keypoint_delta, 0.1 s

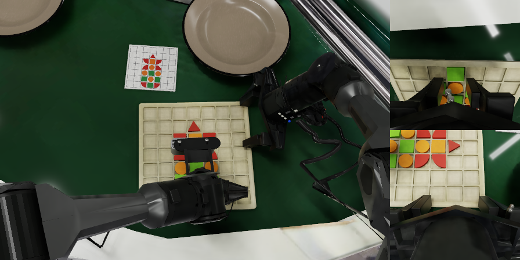R 150 844 351, -51 86 -2, -5 0 100, 76. L 50 839 204, 4 96 27, -100 5 -4, 32. Camera 865, 5 93 36, 100 -5 0

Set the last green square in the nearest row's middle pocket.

R499516497504498497504505488 L501484498516500504507496503
